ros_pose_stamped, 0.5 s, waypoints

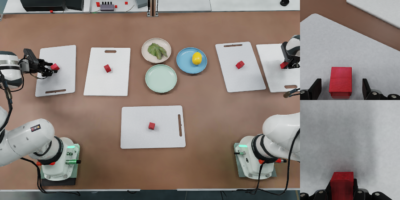R 523 -846 27, 0 -9 -100, 100 2 0, 32. L 521 658 27, 39 -55 -74, -79 -61 3, 67. Camera -92 26 1038, 36 1 -93, -1 -100 -1
right_pose: {position: {x: 0.5234, y: -0.8457, z: 0.0268}, orientation: {x: 0.698, y: 0.714, z: -0.030, w: 0.031}}
right_gripper: {position: 0.0317}
left_pose: {position: {x: 0.5214, y: 0.6577, z: 0.0270}, orientation: {x: 0.839, y: -0.409, z: 0.316, w: 0.171}}
left_gripper: {position: 0.0668}

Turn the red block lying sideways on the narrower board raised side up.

right_pose: {position: {x: 0.5264, y: -0.8519, z: 0.0578}, orientation: {x: 0.700, y: 0.714, z: -0.010, w: 0.012}}
right_gripper: {position: 0.0675}
left_pose: {position: {x: 0.5244, y: 0.6557, z: 0.0281}, orientation: {x: 0.835, y: -0.413, z: 0.324, w: 0.163}}
left_gripper: {position: 0.0273}
